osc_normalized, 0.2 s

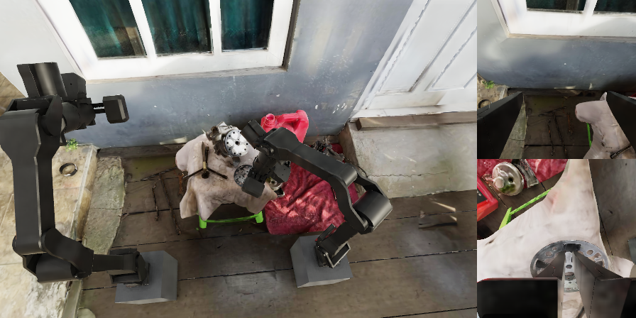R 255 -98 15, 10 21 -97, -89 46 1, 6. L 349 303 292, 77 0 -63, 1 -100 1, 86. Camera -126 -22 762, 52 -3 -85, -9 -100 -2

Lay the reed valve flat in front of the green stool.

[0.000, -0.001, 0.009, 0.002, -0.003, 0.000, 0.98, 0.000, 0.000, 0.000, 0.000, 0.000, 0.000, -1.00]
